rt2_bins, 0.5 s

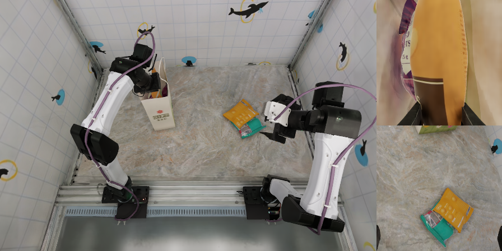R 182 -237 349, 49 53 -69, 87 -26 42, 96. L 385 174 267, 43 -10 -90, 7 -99 15, 27. Camera -174 0 943, 49 3 -87, 1 -100 -3

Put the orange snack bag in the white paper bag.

0 128 128 128 128 128 128 0 128 128 129 127 128 128 190
